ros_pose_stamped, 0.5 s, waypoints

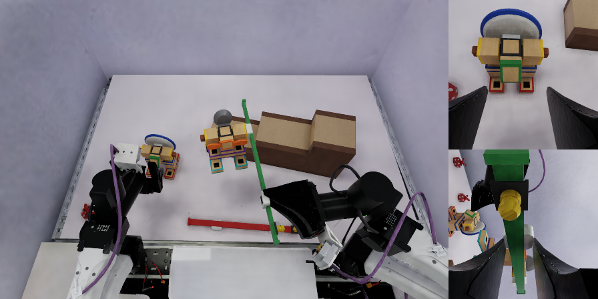R 84 -49 303, -16 99 2, 0 -2 100, 30. L 237 269 138, 93 -18 -32, -16 -98 7, 71. Camera -110 32 836, 51 2 -86, 1 -100 -2
right_pose: {position: {x: 0.0843, y: -0.0487, z: 0.3029}, orientation: {x: 0.056, y: -0.698, z: -0.711, w: 0.054}}
right_gripper: {position: 0.0304}
left_pose: {position: {x: 0.2371, y: 0.2691, z: 0.1381}, orientation: {x: 0.812, y: -0.047, z: 0.577, w: 0.075}}
left_gripper: {position: 0.0710}

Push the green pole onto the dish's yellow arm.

right_pose: {position: {x: 0.0842, y: -0.0487, z: 0.3044}, orientation: {x: 0.059, y: -0.697, z: -0.713, w: 0.052}}
right_gripper: {position: 0.0000}
left_pose: {position: {x: 0.2506, y: 0.2763, z: 0.1284}, orientation: {x: 0.807, y: -0.056, z: 0.587, w: 0.039}}
left_gripper: {position: 0.0708}
